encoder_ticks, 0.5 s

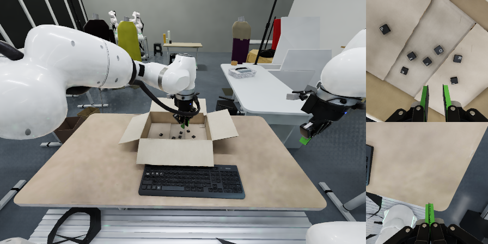R joints -1 -44 -9 -148 -6 104 -24, 314 -474 214, 0 0 -100, 34 -94 0, 0. L joints -37 28 -3 -86 2 114 -76, 532 -38 104, 1 0 -100, 61 -79 1, 25. Camera -53 -23 574, 79 -1 -61, 0 -100 2
2035,1549,1947,359,1978,3233,1777,0,1622,2372,2009,1069,2066,3350,1184,25

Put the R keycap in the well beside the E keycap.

2035,1549,1947,359,1978,3233,1777,0,1634,2484,2000,1209,2079,3322,1287,25
